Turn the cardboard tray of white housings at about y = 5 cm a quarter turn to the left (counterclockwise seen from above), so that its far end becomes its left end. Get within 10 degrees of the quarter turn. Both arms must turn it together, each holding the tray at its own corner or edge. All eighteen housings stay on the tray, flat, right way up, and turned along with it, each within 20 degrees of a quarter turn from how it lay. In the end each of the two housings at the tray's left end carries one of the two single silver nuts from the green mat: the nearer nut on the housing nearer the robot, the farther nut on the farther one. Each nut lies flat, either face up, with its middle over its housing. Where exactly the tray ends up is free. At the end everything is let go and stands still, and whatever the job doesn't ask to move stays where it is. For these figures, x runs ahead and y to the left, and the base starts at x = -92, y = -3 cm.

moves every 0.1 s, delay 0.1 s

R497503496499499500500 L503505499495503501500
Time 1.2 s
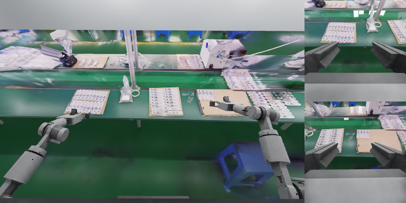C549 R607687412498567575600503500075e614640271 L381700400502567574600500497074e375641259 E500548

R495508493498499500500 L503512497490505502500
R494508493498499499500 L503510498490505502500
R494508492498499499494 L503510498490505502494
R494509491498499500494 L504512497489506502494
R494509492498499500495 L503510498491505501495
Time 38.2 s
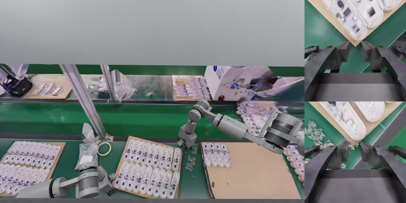C549 R546725346499600498445501584025e610626310 L443725291501600502556501417026e376640253 E500548

R487499509499493501500 L510500490501493499500
R487499508499494501500 L510500491500494499500
R488499507500495501500 L509499493500494499500
R490499505500495501500 L508499495501495499500
R490499504499496501500 L508500495501496499500e501500502
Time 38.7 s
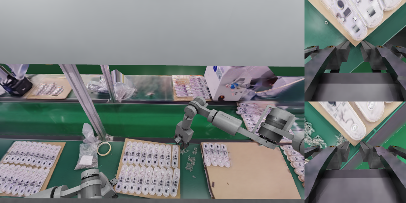C549 R543725351499600498437501578025e605623313 L446725285501600502565501424026e380640248 E500548

R490500504499496501500 L508500496501496499500e501501505
R490500503500496502500 L507500498501497500500
R491500502500497502500 L507500498501497500500
R491500502499497501500 L507499498501497499500
R491499502499497501500 L506499499501498499500
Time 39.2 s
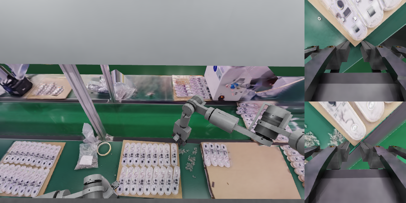C549 R540725355498600498431500572025e601621315 L449726281500600502571502429026e381640247 E500548

R492499501 L506500499501498499500e499500505
R493500500500498501500 L506500500e498500508
R494501499 L504501502500499499500
R494502499500499500500 L504501502500499500500
R494502499e492503496 L504502502
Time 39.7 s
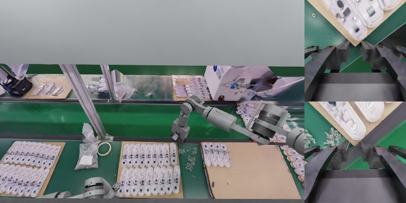C549 R538726356499600498428500570025e599620316 L450727280500600502573502431026e381640248 E500548

R494502499500499500500e493503495 L504502502500500500500
R495503498 L504502503499500500500e501501512
R495502498500499500500 L504501503e500501513
R496502498501500500500 L503501504500500500500
R496502498501500500500 L503502503
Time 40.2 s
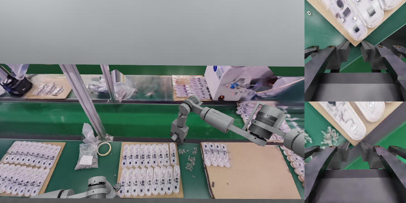C549 R538727357501600499427501569025e596621315 L451728279498600500574501432026e382641251 E500548

R496502498501500500500 L503502503500500501500
R497502498 L501501502
R498501499 L501501501e496500509
R499500500 L501501501e495500510
R498500499 L500500503
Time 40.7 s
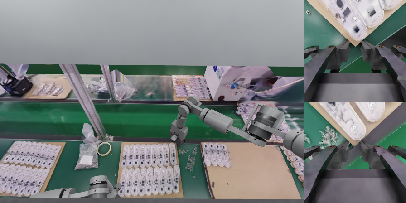C549 R538728357501600501427500569025e595621314 L451729279497600500574502432026e383641253 E500548

R497500498 L501500502
R497500498 L502500502
R497500499 L502500502
R497500499 L502500502
R497500498 L502500502
R497500498 L502500502
R497500499 L502500502
R497500499 L502500502
R497500498 L502500502
R497500498 L502500502
R497500498 L502499502
R497500499 L502499502
R499501500500500500524 L500500500500500499522
R501501502500500500524 L498501499500500500522
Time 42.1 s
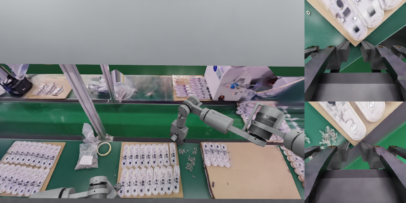C549 R537728357501600501427500569027e596621314 L451729279498600500574502432028e382641254 E500548

R500499501500500500519 L498499498500500500518
R502497502500500500505 L497497498500500500505
R501492501 L498493499
R501488501 L499488500
R501486501 L499486500e498500506
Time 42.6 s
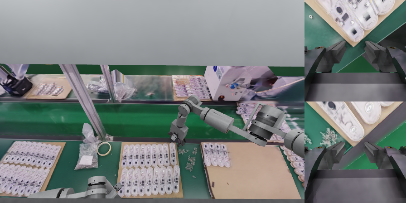C549 R537726357500600500427500568047e596621315 L452726279500600501574501432047e382641253 E500548

R501491501 L499492500e497500507
R500494500 L499496501500500500495
R500493500 L499496501500500500495
R500492500 L499496501500500500495
R500493500e500503497 L499497500500500500491
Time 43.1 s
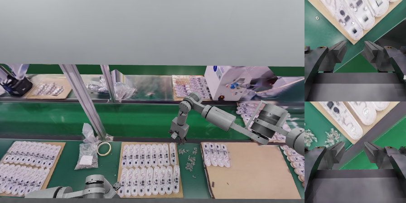C549 R537722357500600500427500568047e598620316 L452722279500600500574500432042e381640255 E500548

R500494500e499503496 L500498500500500500491
R501495500 L500498500500500500491
R500495499 L499497500500500500491
R500496500 L499498500500500500491
R500496500 L500498501500500500491
